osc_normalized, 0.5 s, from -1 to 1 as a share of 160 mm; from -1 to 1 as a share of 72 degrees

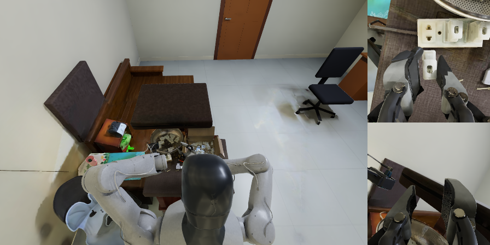R 436 89 252, 40 72 56, 60 -67 44, 31. L 427 233 87, 53 12 -84, 22 -98 0, 15. Camera -107 54 1078, 66 1 -75, -1 -100 -2

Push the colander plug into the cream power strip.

[0.002, 0.000, -0.001, 0.000, 0.000, 0.000, 0.49, 0.071, 0.019, 0.001, -0.006, 0.007, 0.004, 1.00]
